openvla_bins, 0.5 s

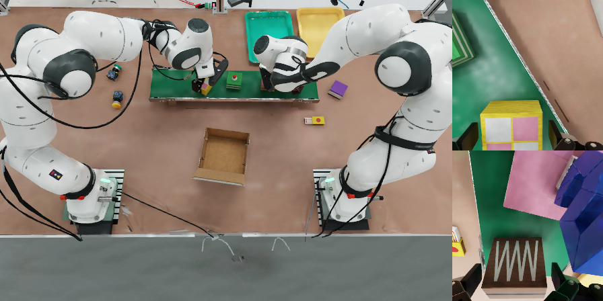R 317 -304 1180, 55 18 81, -17 -93 32, 87. L -98 -299 1183, -1 33 95, -51 81 -29, 86. Camera 1124, 1 -33 -95

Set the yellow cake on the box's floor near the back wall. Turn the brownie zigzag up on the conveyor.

128 128 128 128 128 128 239 128 128 128 128 128 128 238
